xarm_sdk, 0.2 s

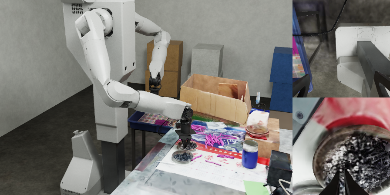R 530 -136 25, 1 -2 -100, 82 58 0, 7. L 224 201 72, -2 0 -100, -1 -100 0, 89. Base. Camera 882 -1674 888, -34 88 -34, 93 36 0
right.set_servo_cartesian([530.2, -135.9, 24.8, -179.8, 0.9, 125.3])
right.set_gripper_position(64)
left.set_servo_cartesian([224.0, 200.6, 72.1, 180.0, 0.9, -0.4])
left.set_gripper_position(841)
base.move(0.0, 0.0, 0.0)

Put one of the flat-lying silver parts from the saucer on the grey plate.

right.set_servo_cartesian([525.7, -129.2, 31.3, -179.7, 0.5, 126.1])
right.set_gripper_position(0)
left.set_servo_cartesian([223.9, 200.6, 72.1, 180.0, 0.9, -0.4])
